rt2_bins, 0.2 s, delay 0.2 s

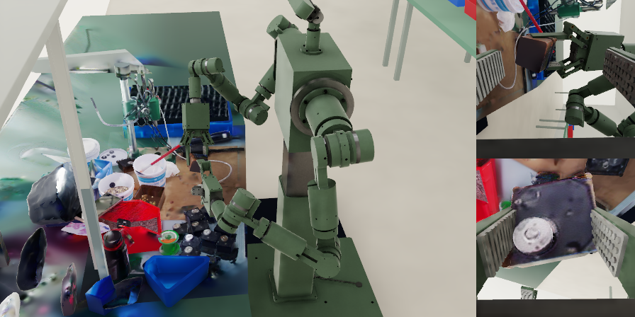R 431 -55 197, 3 54 -84, -93 -29 -22, 56. L 422 108 265, 19 -97 -17, -2 -17 98, 83. Base. Head 0 55. Camera 433 1524 1288, -8 -82 -56, -100 10 0

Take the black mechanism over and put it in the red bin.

0 128 146 142 157 157 104 109 128 128 128 128 128 128 0 128 128 128 128 128
